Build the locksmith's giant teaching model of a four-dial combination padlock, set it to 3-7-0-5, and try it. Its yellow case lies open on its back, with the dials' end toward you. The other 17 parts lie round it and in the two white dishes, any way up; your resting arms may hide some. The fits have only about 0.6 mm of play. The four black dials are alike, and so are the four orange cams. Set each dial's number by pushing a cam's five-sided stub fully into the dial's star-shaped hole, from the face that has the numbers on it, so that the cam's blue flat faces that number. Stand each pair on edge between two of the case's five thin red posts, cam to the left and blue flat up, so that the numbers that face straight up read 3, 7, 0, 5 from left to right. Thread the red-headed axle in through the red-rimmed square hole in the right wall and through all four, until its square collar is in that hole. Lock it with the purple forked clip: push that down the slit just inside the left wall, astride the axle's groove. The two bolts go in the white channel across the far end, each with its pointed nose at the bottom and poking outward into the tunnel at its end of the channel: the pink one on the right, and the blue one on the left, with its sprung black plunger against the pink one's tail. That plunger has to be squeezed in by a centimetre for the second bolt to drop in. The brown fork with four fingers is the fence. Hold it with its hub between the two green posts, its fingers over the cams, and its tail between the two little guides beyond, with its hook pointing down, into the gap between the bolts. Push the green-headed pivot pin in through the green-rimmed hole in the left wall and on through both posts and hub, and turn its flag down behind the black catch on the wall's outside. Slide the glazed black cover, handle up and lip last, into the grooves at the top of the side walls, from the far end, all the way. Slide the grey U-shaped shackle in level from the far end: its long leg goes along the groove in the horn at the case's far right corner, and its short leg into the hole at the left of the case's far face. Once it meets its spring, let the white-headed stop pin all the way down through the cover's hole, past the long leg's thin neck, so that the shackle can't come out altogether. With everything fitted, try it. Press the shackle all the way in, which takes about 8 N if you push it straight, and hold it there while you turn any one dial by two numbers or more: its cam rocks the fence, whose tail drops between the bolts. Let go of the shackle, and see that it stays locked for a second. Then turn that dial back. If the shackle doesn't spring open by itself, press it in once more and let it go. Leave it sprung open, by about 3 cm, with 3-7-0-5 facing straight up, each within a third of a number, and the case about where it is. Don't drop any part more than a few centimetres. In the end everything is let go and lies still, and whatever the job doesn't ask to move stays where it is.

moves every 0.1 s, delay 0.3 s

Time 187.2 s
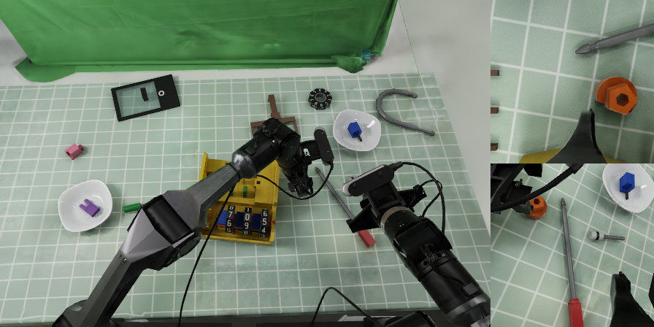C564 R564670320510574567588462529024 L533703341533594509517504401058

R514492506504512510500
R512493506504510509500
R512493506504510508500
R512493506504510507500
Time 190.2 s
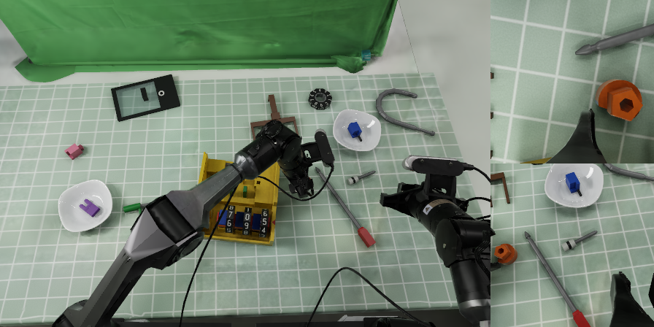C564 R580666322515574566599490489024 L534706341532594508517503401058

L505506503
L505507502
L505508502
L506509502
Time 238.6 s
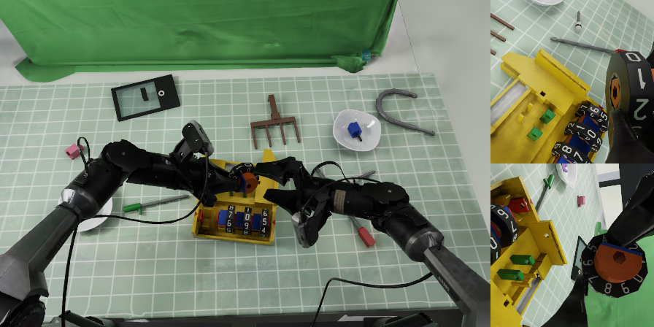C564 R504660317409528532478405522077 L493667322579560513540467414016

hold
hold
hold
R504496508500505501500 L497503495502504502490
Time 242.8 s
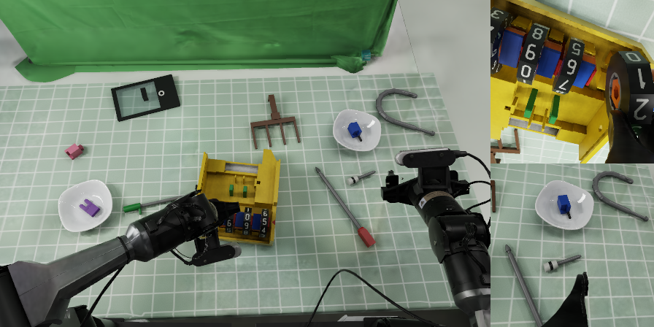C564 R582664328520566573596474497077 L480686313499595532402505483016

R495500493497503507500 L498504506506510503490
R495499494498503506500 L498504506506510503490
R496499493498503506500 L499504507507511504490
R496500493497503506500 L499504507507511504490
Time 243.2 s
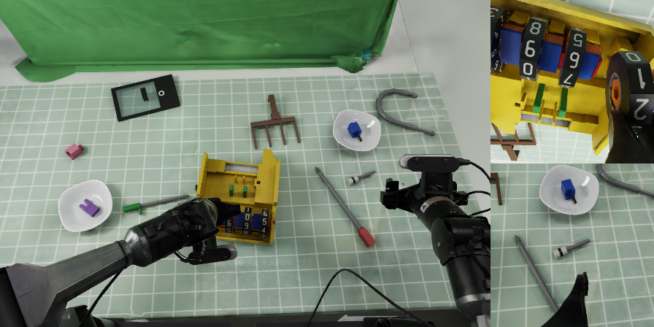C564 R581666324517571568598483492077 L481687315502592539400505495016

R496499496498501504500 L498503505505508503490
R497498498 L499504505505510503490
R498496500 L500505506507512503490
R499496501 L499505505505510503490
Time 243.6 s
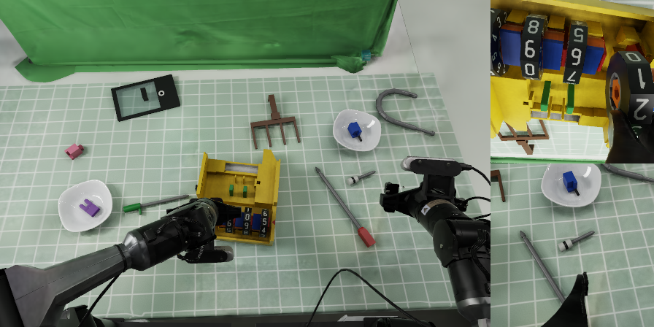C564 R581668322516574565599489489077 L482687317505590544400503505016

R499496501 L498503503504506503490
R499496501 L497503501502503502490
R499497501 L496503500501502502490
R499498501 L496503500
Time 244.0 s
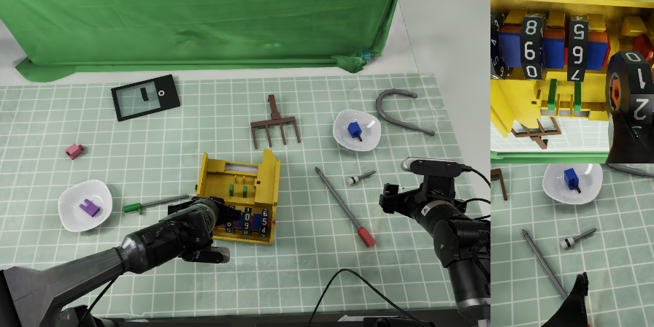C564 R580667322515574565599489489077 L483687318508588548401502513016

L496503500
L496503501
L497502501
hold
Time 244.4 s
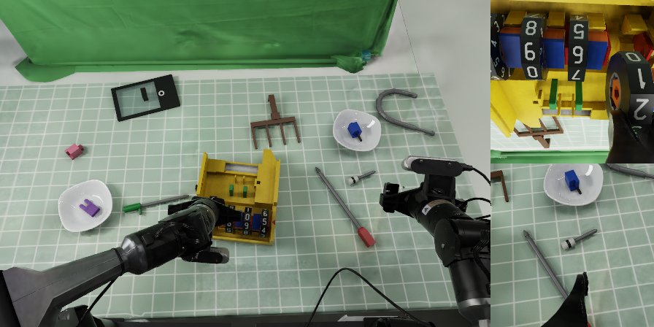C564 R580667322515574565599490489077 L483687318509587548401502514016

hold
hold
L499502501
L499505501500499501490
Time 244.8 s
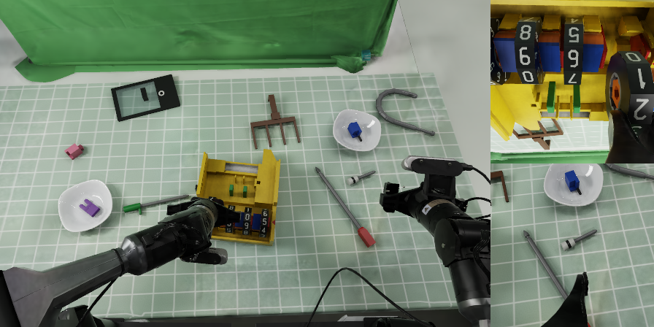C564 R580666322515574565599490489077 L482688318508587548401501516016

L499507501
L499509501
L503509500
L506509499
L505508499
L504507499
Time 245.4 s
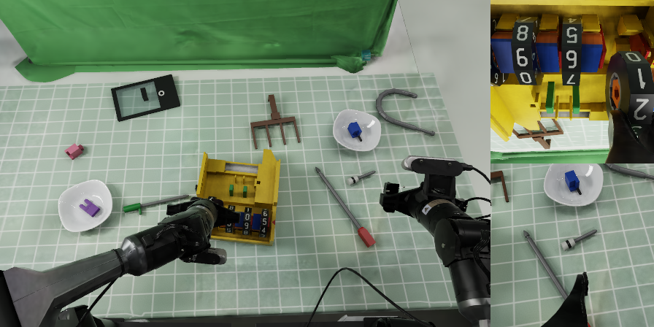C564 R580666322515574565599490489077 L482689318508587549401500516016

L503507499
L503508499
L502510499
L501511499
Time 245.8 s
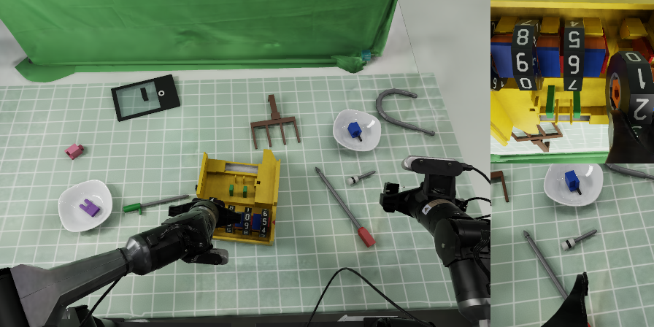C564 R580666322515574565599490489077 L483690318508587549401500515016

L499510499
L497508500
L497509500
L498511500
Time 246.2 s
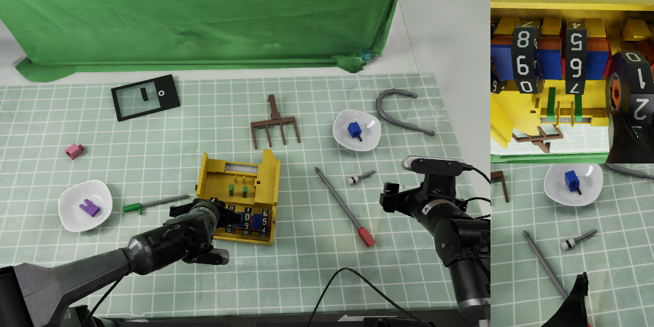C564 R580666322515574565599490489077 L483692318508587549401500515016

L499511500
L499512500
L500513500
L500513499
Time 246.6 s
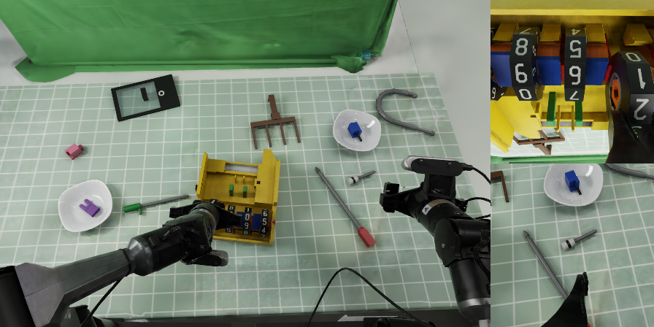C564 R580666322515574565599490489077 L483693318509587549401500516016

L500513499
L499513499
L499514500
L499515499
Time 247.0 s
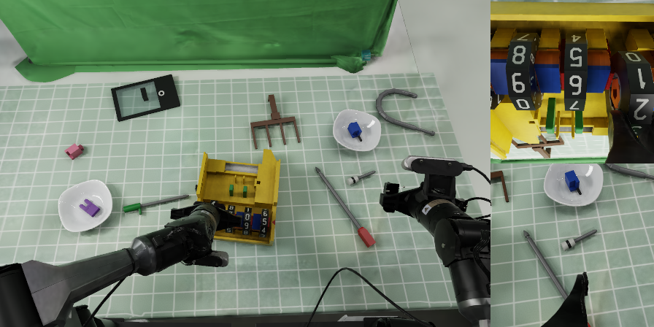C564 R580666322515574565599490489077 L483695318508586550401500516016

L499514499
L499510499
L499507500
L499506500
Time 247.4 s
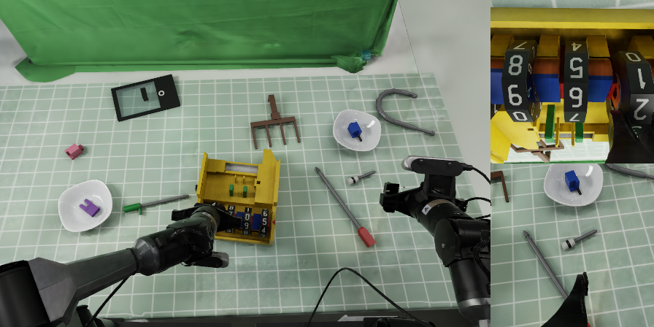C564 R580666322515574565599490489077 L483698318508586550401500516016

L499506499
L499506499
L499504499
L499503500
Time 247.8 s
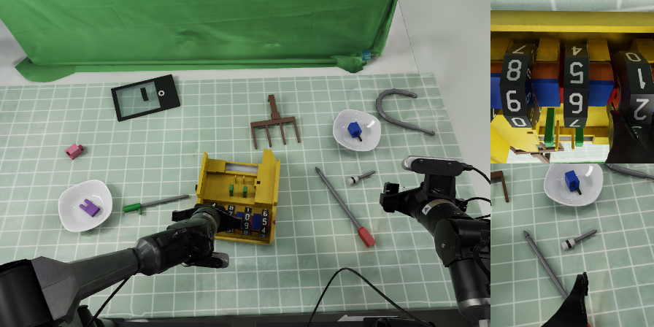C564 R580666322515574565599490489077 L483699318508587549401500516016

L499502500
L499502500
hold
hold
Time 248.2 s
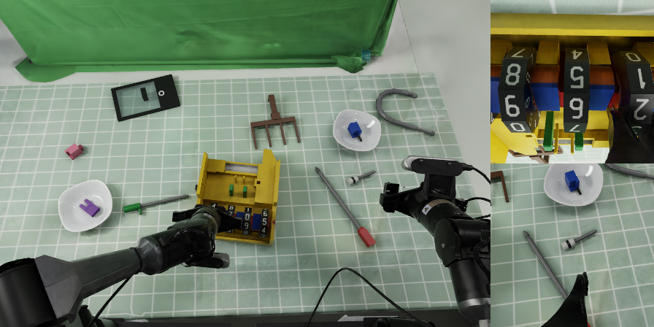C564 R580666322515574565599490489077 L483700318508587549401500515016

hold
L500500500
L501498500500500499490
L501498500500500499514
L501498500500500500507
L502498500500500500505
L502497500
L502496501
L502495501
L502495501
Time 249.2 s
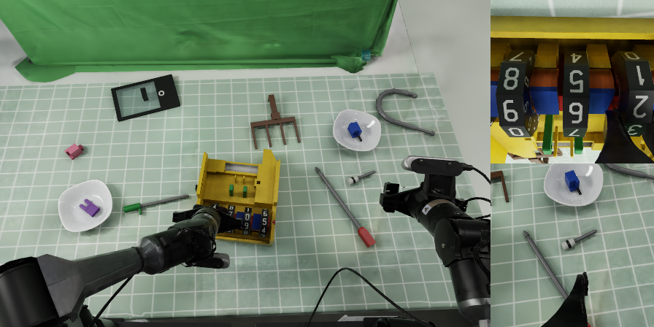C564 R580666322515574565599490489077 L482701318507587549401499515023

L501488497
L500481493
L498471486
L497465481
L497475485
L498486491
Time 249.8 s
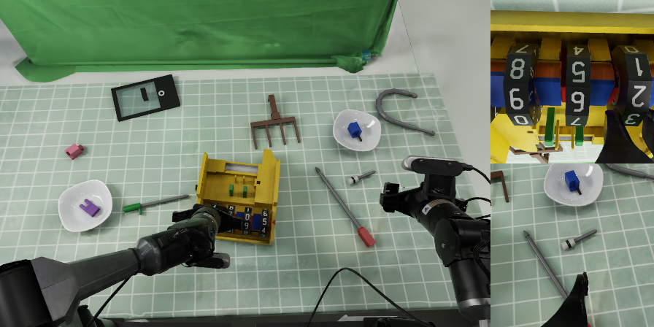C564 R580666322515574565599490489077 L483696317508587549401501515023

L498495496
L499497498
L500497498
L500497499
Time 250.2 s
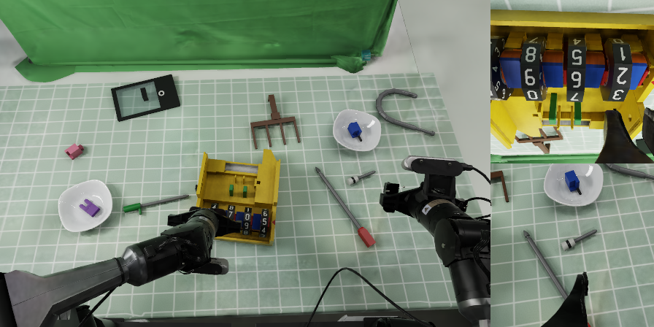C564 R580666322515574565599490489077 L482690314508587549401501514023

L500498499
hold
hold
hold
